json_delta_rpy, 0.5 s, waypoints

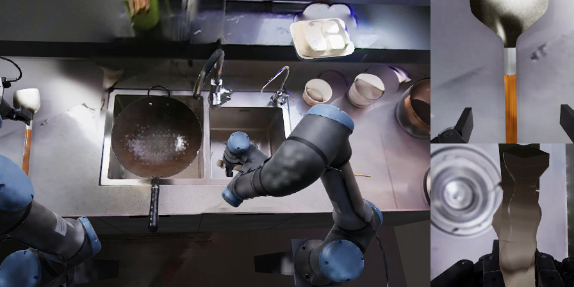R 406 -179 44, 0 0 -100, -99 11 0, 30. L 490 602 313, 1 0 -100, 9 -100 0, 88. Camera 0 0 1396, 36 -9 -93, -4 -100 8

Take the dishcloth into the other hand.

{"right": {"position": {"x": 14.6, "y": -13.8, "z": 201.9}, "rotation": {"roll": 0.1, "pitch": 0.0, "yaw": 0.0}, "grip": 0.00}, "left": {"position": {"x": 0.0, "y": -0.2, "z": 0.0}}}
